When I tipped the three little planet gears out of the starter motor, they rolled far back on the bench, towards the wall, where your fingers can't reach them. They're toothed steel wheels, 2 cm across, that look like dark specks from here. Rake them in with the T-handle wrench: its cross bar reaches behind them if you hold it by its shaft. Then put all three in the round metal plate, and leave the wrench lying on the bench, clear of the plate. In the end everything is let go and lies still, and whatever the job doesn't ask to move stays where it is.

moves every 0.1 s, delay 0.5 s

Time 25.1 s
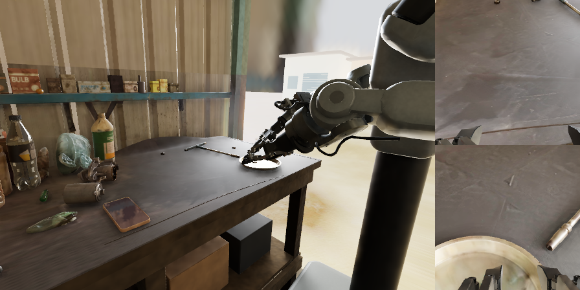C515 R540577517428570499498500600037e678494540 L527555410457559569586502551090e630512309

R499503504
R499501498
hold
hold
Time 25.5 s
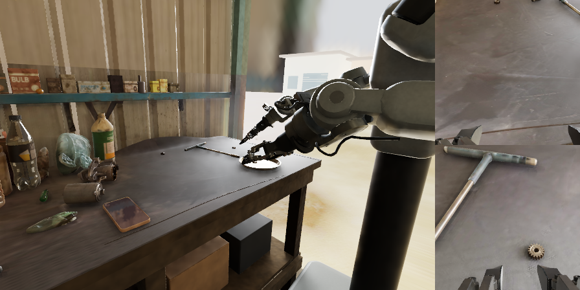C515 R531580562433569527537500593037e669497539 L527555410457559569586502551090e630512309

hold
R490506504
R480510508500499499500
R479513507
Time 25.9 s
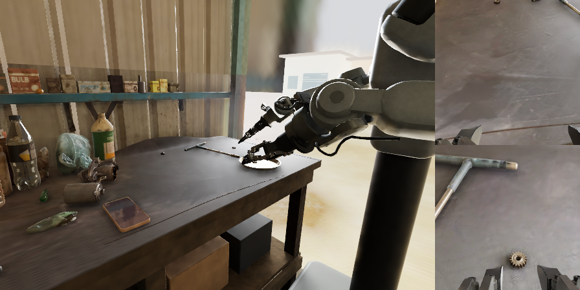C515 R531580563433569528539500592037e667497539 L527555410457559569586502551090e630512309

R482513506
R491516503
R497518500
R500514499
R500507499
R500503500500500500462
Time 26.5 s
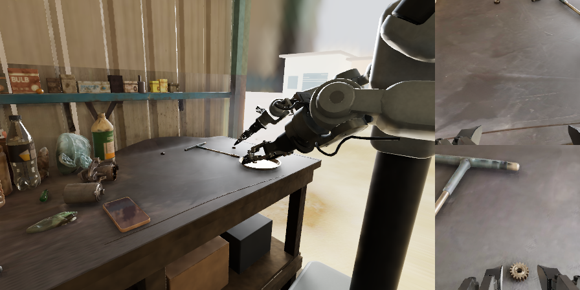C515 R525585565433569527538500592037e661499538 L527555410457559569586502551090e630512309

R501502500500500500462
R502502500500500500475
R501502500500500499481
R501495500500500499481
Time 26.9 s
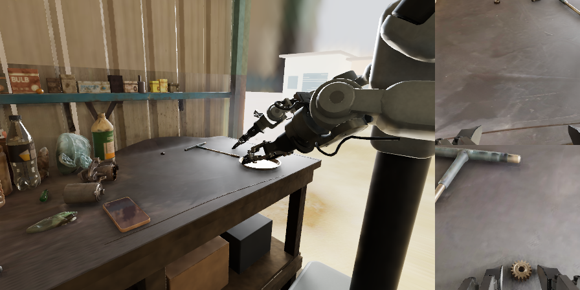C515 R523589566433569528538500592037e658501536 L527555410457559569586502551090e630512309

R501487500500500500481
R503471494
R504459489
R501469491e508484507
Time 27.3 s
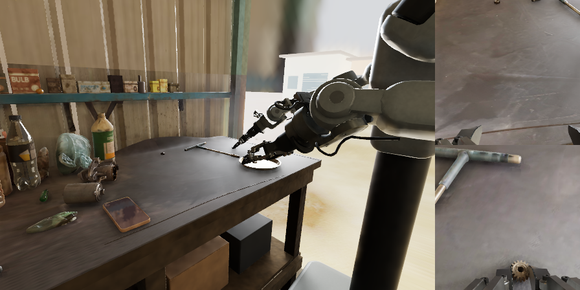C515 R523590566433569528538500592019e658501536 L527555410457559569586502551090e630512309

R499486498e502490504
R501498502
R499498501
R499497501
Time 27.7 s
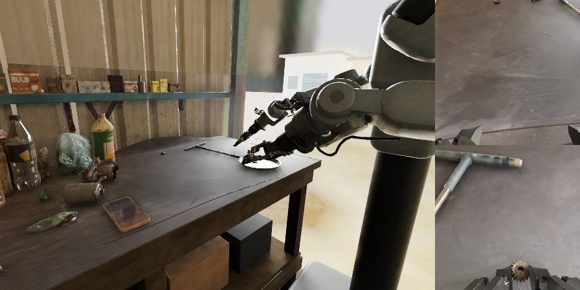C515 R525584564434570528538500592019e660499537 L527555410457559569586502551090e630512309

R499497501
R499498501
hold
hold
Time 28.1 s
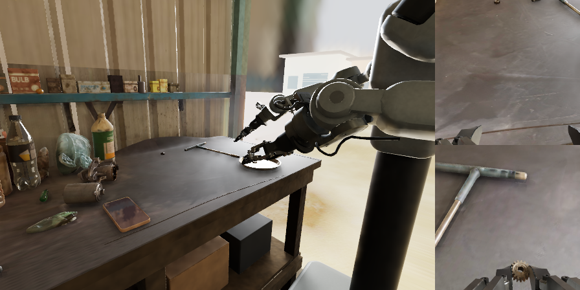C515 R525579562433569527538500592019e662496539 L527555410457559569586502551090e630512309

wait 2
R502501495500498500490e503499501
R509503479501493499490e512498502
R520506459502488499490e523497503
R532509438502483499490e534495504
R544511423501480498490e541494503
R551508415499479498490e543492502
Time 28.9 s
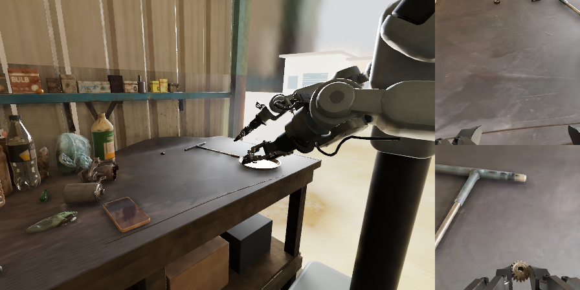C515 R524578562433569527538500593019e662495539 L527555410457559569586502551090e630512309

R553502414498480499490e542491500
R551498421498482500490e538491499
R543496435497486500490e530492498
R528498459498492499490e519495498
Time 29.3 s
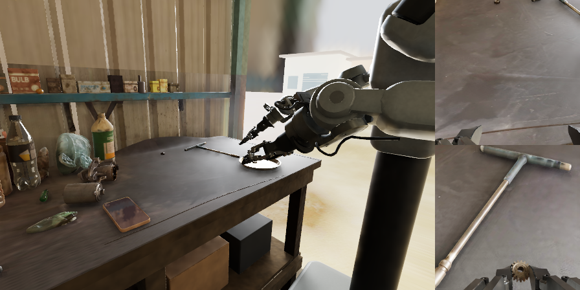C515 R535580539429569514515497599019e673493540 L527555410457559569586502551090e630512309

R512499484499497500490e508498499
R504500496
R502502500
R501501499
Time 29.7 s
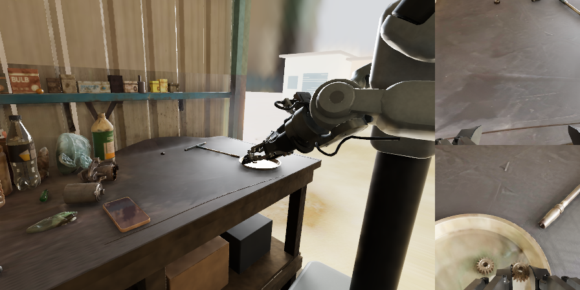C515 R552579510428569495492499600019e686491540 L527555410457559569586502551090e630512309

hold
hold
R496510498
R491519497
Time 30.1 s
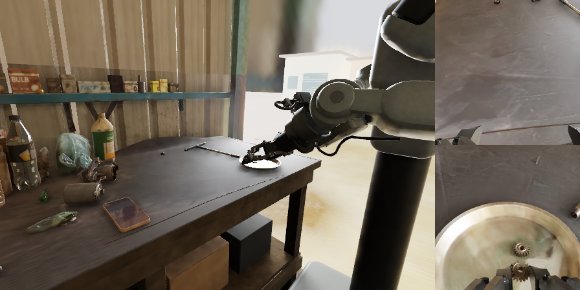C515 R557578503428569491487500599019e690490540 L527555410457559569586502551090e630512309

R493523496
R496521497
R499513499
R500507499
R499502500500500499519
R500502500500500499519
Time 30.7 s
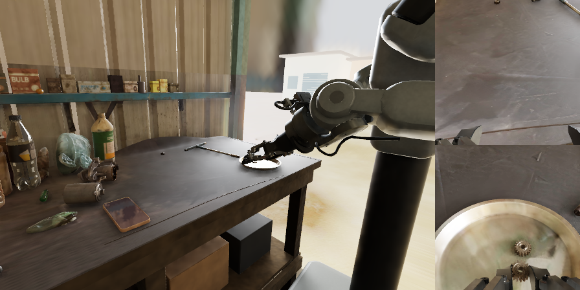C515 R555583503428568490487500599019e687491540 L527555410457559569586502551090e630512309

R499494500500500500516
R499488501501500500505
R504473502
R509461502
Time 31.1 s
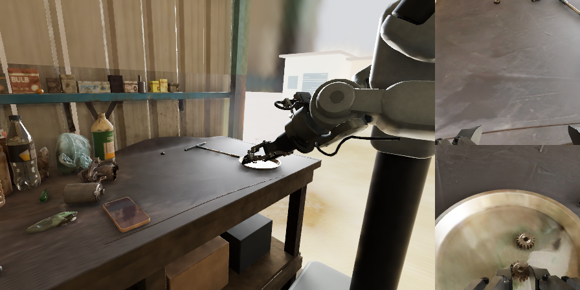C515 R554587502428569490487500599020e685493539 L527555410457559569586502551090e630512309

R505472504
R501489504
hold
hold
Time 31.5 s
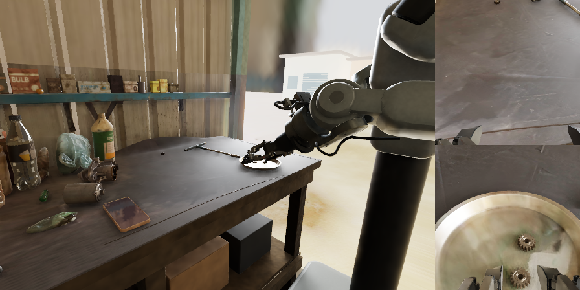C515 R555584502429570490487500599036e686492540 L527555410457559569586502551090e630512309

hold
R511495506500503500500 L497502513501499501500
R522490512500506500500 L494505525501498501500
R529487516500507500500 L495505534502498501500
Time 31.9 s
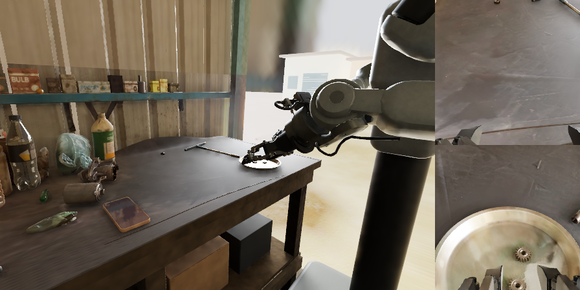C515 R556576503428569491487500599036e690488540 L527555410457559569586502551090e630512309

R531487516499507500500 L494504536503498501500e475517505
R531488518500508500500 L495504537503498501500e473516504
R531488519500508500500 L495507534501498501500
R531488516500508500500 L495507535502498501500
R531487518500508500500 L494506536503498501500
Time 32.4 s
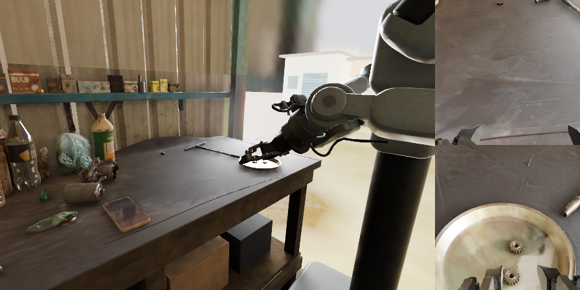C515 R562573505428569494492499600036e696486539 L525557416455558568584503554090e626517311

R531487516500507500500 L494507535502498501500e475520515
R531487518500508500500 L494506535502498501500e473517515
R531487518500508500500 L495507535502498501500
R531487519500508500500 L494507535502498500500
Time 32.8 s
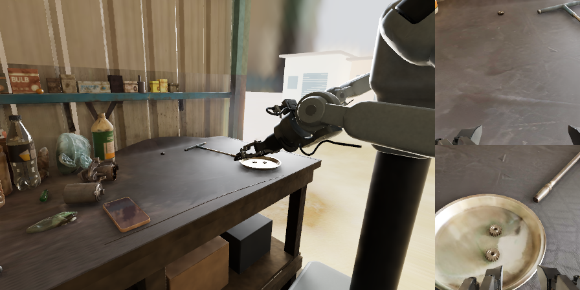C515 R575567513428569503504500600036e711480535 L521559431450555567582503557090e616526316

R528488516500507500500 L494507535502498500500e474516519
R525489514500506500500 L493507534501498502500
R514493508500504500500 L495508535502498501500
R505497505 L494508535502497501500
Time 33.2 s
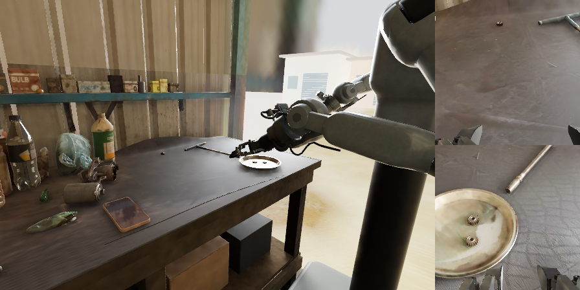C515 R585563518428569509512500599036e722474529 L519561444447552567580503560090e608534323

L493508534502497501500e481513526
L494507535502498500500e478510524
L493508534501498501500
L494507535502498501500
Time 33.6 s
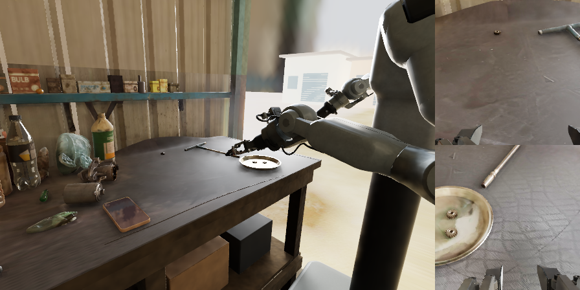C515 R596559524429569515521500598037e732468522 L516563457444549566577503563090e600541332

L494508534501498501500
L493508534501497501500e481506527
L493507535502497501500e478504525
L493508534501498502500
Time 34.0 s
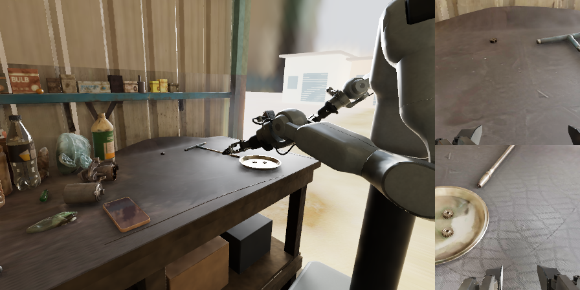C515 R596559524430569516522500598037e733468521 L513566471440547565574502567090e595547344

L494509534501498501500
L494509534501497501500
L492508534502497501500e479499527
L493508534502498501500e474497525
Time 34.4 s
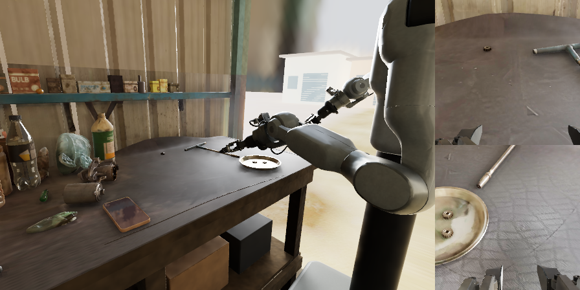C515 R596558524429569516522500598037e733468521 L510568485437544564571502570090e590551357

L491508533500498502500
L494509534501498501500
L494508534501497501500e483495531
L492509532501497501500e479493530
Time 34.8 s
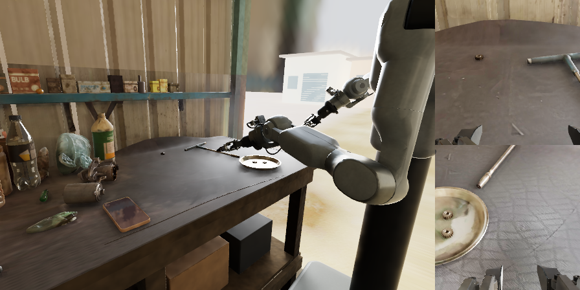C515 R596558524429569516522500598037e733468521 L507571499433541562568501573090e586553370

L493507535501498502500
L493510533500497501500
L494510533500498501500e487489534
L493510532501498501500e482487531
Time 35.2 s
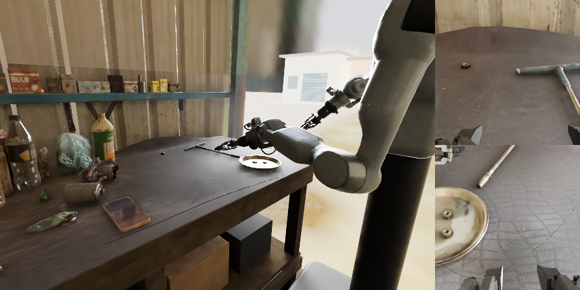C515 R596558524429569516522500598037e733468521 L503574514430538560565500576090e579551383

L495507519
L499507516
L498508517
L499506520e486488520
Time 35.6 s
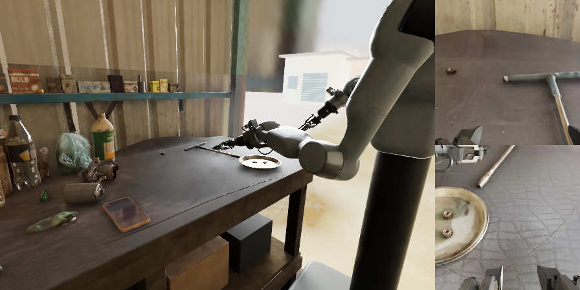C515 R596558524429569516522500598037e733468521 L501576527427536559563499578090e575549395

L498505513500499501500e483488513
L496503509
L499505509
L500504509
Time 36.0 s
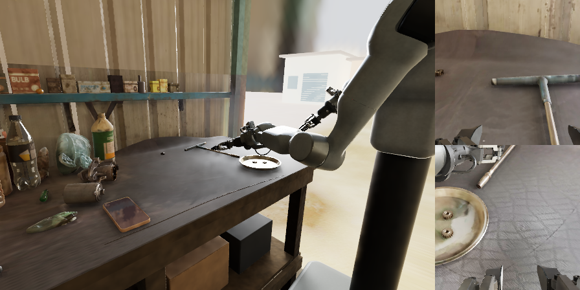C515 R596558524429569516522500598037e733468521 L499579535426535558561499579090e571545403

L500503508e488491507
L500502506e485490506
L498500505
L499502505
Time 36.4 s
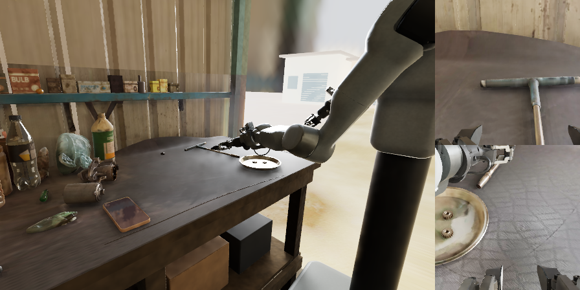C515 R596558524429569516522500598037e733468521 L499581541425534557561499580090e566541410

L500502506
L500501505e491493505
L500500502e491494502
L498499500
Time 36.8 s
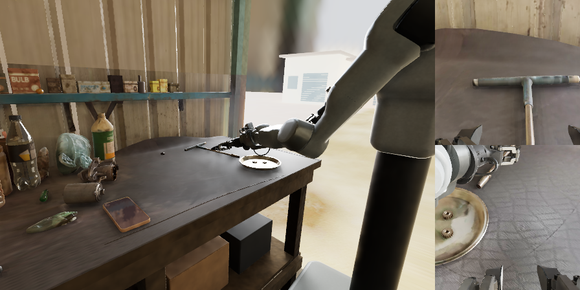C515 R596558524429569516522500598037e733468521 L499581544425534557561499579090e564538413

hold
hold
hold
hold
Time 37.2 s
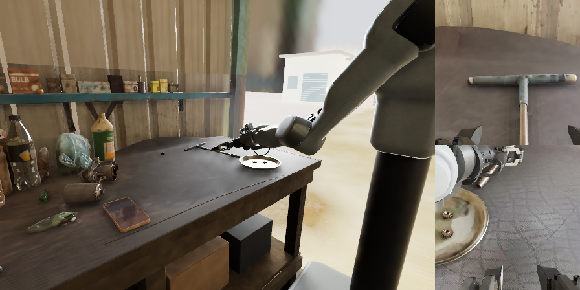C515 R596558524429569516522500598037e733468521 L499582546426534557561499579090e563537415

L499502501500500500460
L498504502500500500460
L499505503499501500460
L499504502499501500472e492494503
L499504502500500500483e491493503
L497504502500500501493
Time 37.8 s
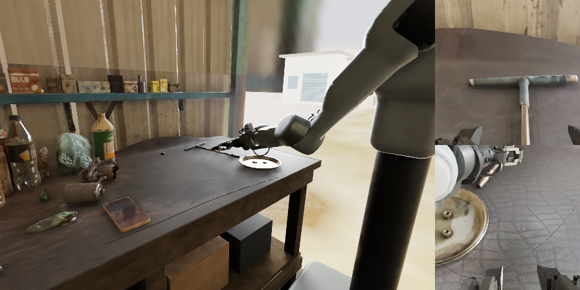C515 R596558524429569516522500598037e733468521 L498582546425534557561500580078e562536415

L498506501
L500506502
L501505501
L501505501e495495502
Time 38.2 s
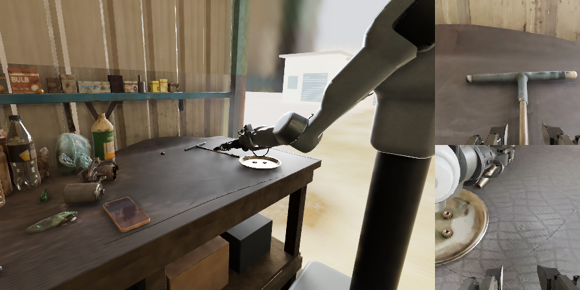C515 R596558524429569516522500598037e733468521 L498584547426534558561499579035e561535416

L501506500e494495502
L498504500
L499505499
L500506500
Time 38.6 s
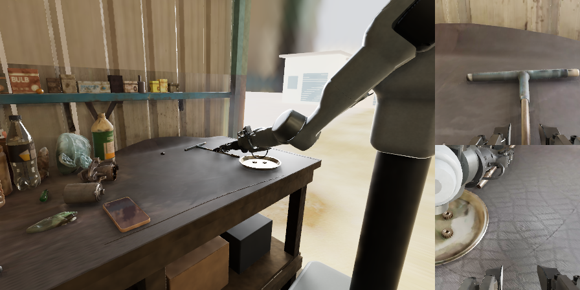C515 R596558524429569516522500598037e733468521 L497586547425534557561500579031e560534417

L502506501
L501505500e496496502
L500500500
L500500500500500500500
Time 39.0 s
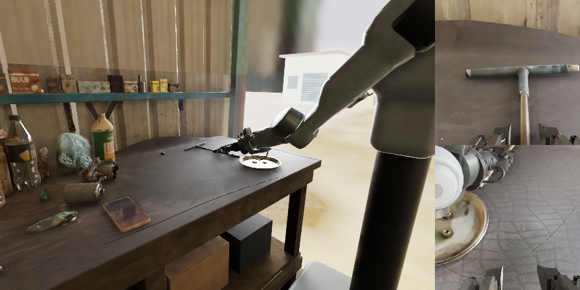C515 R596558524429569516522500598037e733468521 L497588547425534557561500579031e559532418

hold
hold
hold
hold
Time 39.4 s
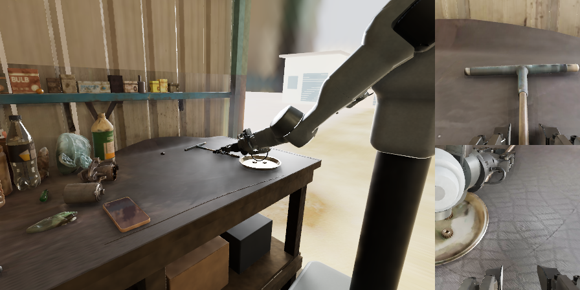C515 R596558524429569516522500598037e733468521 L497588548425534558561499579031e559532419

L501502500500500500470
L501502500500500500470
L501502500500500500481
L501501500500500500490
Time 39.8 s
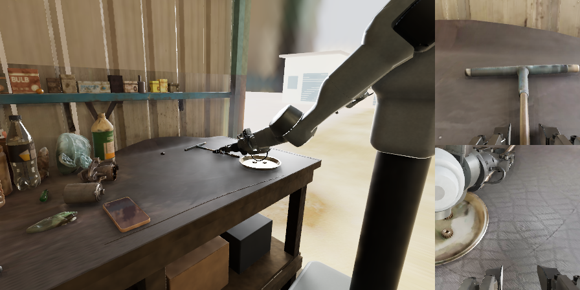C515 R596558524429569516522500598037e733468521 L497588548425533558561499579031e558531419

L501501500500500500490
L501501500500500500490e494495501
L499497499498501497490e488493498
L497493499495502495490
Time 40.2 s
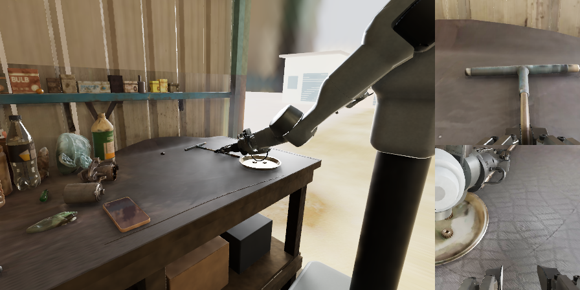C515 R596558524429569516522500598037e733468521 L497588548425533557561499580011e558531419

L485492496497502496490
L473491494499503498490
L463492489499504500490
L460490488500504500490
L462490490500504499490
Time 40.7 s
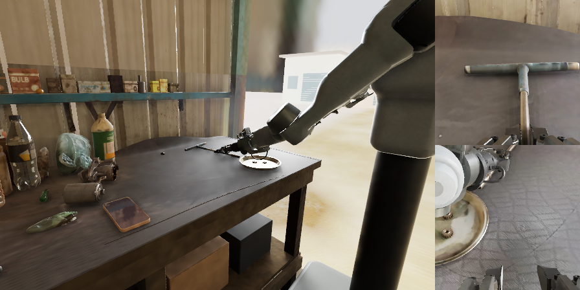C515 R596558524429569516522500598037e733468521 L497588547427537557561499579011e555530419

L463489491500504499490
L463490488500503500490
L462491484500502500490
L465492482500502500490
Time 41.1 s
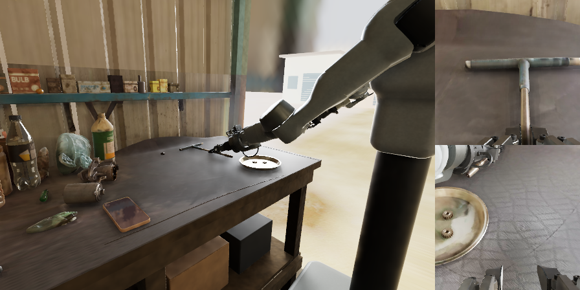C515 R596558524429569516522500598037e733468521 L486588543433542561567500574011e548527413

L466492479
L468493477500501501490
L470493478
L471493475501500501490
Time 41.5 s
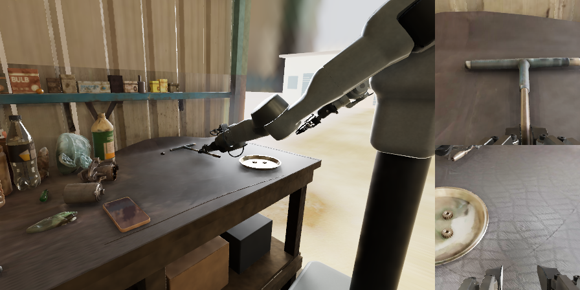C515 R596558524429569516522500598037e733468521 L475587539437544564571499570011e542524409

L475494475501501501490
L489494475
L502495477
L515495481e502509468
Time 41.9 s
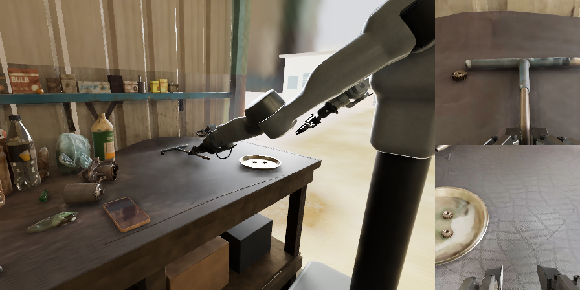C515 R596558524429569516522500598037e733468521 L462587529440545566573500568011e536521401

L519495481e504510467
L521494478
L523493477
L524493478
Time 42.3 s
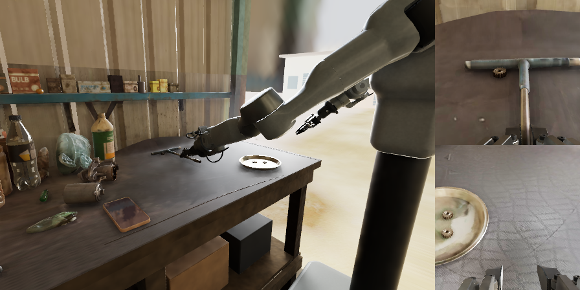C515 R596558524429569516522500598037e733468521 L457587518439545566574500568011e533520392

L525493479
L524493478
L523493477
L523493477e510503470
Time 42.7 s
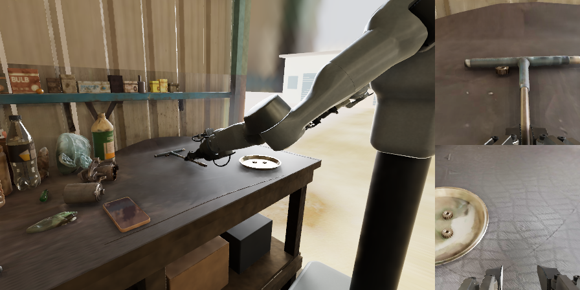C515 R596558524429569516522500598037e733468521 L464587508439545566574500568011e534523379

L523493477e511503470
L523494477
L522493477
L522493477
